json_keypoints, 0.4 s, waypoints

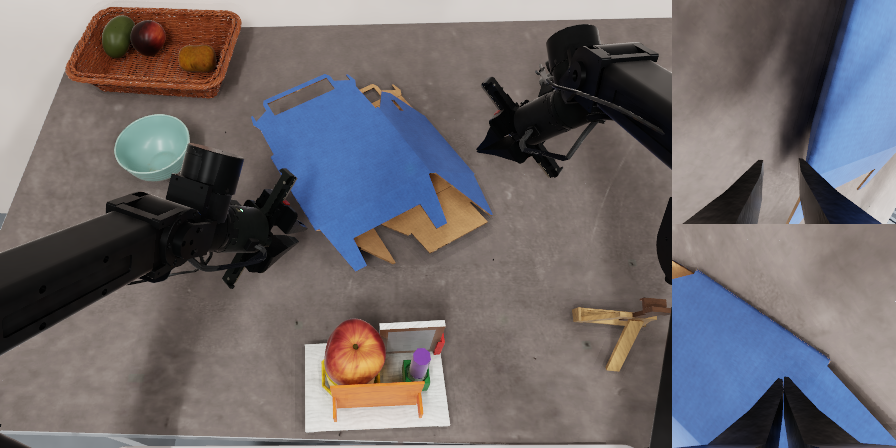R 503 -189 62, 24 53 -81, -56 -61 -56, 0. L 349 91 79, 37 -53 -77, 55 -55 64, 19. Camera -1 1 710, 50 5 -87, 0 -100 -5
{"right": {"points": [473.7, -251.7, 159.7, 508.6, -182.4, 67.5, 497.4, -194.6, 56.3]}, "left": {"points": [305.0, 154.3, 171.5, 359.9, 80.4, 92.0, 338.4, 101.9, 67.0]}}

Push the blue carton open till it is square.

{"right": {"points": [521.9, -253.5, 127.4, 549.2, -178.1, 37.5, 533.7, -186.5, 28.0]}, "left": {"points": [327.1, 215.6, 131.8, 384.7, 113.4, 102.6, 378.7, 122.8, 73.9]}}
